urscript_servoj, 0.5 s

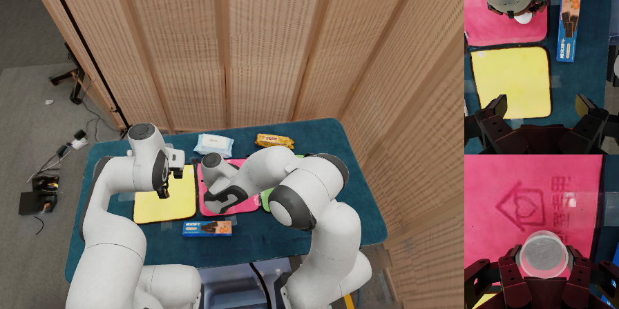R joints 20 21 19 -133 -15 153 92, 398 92 52, 2 1 -100, -100 -8 -2, 54. L joints 0 -40 0 -153 1 113 44, 337 255 310, 1 1 -100, -100 -2 -1, 85. Camera -100 25 1194, 53 -1 -85, -4 -100 -1
servoj([0.3551, 0.3638, 0.3256, -2.3218, -0.2682, 2.6722, 1.6055]) # right
rq_move(94) # right
servoj([-0.0040, -0.7031, 0.0083, -2.6628, 0.0151, 1.9731, 0.7696]) # left
rq_move(0) # left

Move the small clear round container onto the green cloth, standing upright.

servoj([0.1789, 0.1940, 0.3519, -2.4546, -0.1370, 2.6350, 1.3474]) # right
rq_move(212) # right
